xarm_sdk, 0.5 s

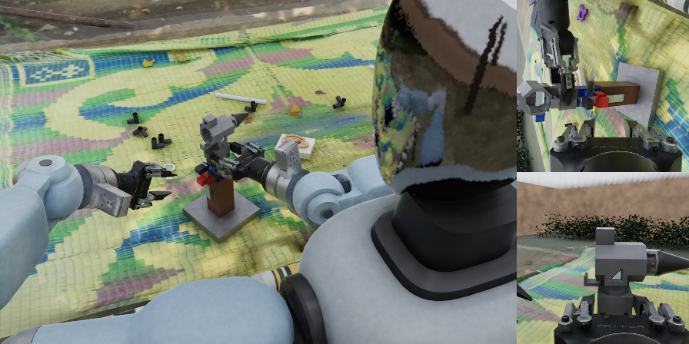R 583 88 208, 89 43 -18, 44 -90 1, 51. L 525 204 193, 48 -66 -58, -35 45 -82, 39. Camera -243 272 883, 71 -24 -66, -32 -95 0
right.set_servo_cartesian([583.1, 87.9, 208.5, 176.5, -79.7, 29.4])
right.set_gripper_position(418)
left.set_servo_cartesian([524.7, 204.5, 192.6, -125.1, -1.0, -143.5])
left.set_gripper_position(319)

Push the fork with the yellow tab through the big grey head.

right.set_servo_cartesian([551.6, 60.6, 230.2, 176.0, -79.7, 29.3])
right.set_gripper_position(420)
left.set_servo_cartesian([524.6, 204.4, 192.6, -125.1, -1.0, -143.6])
left.set_gripper_position(320)
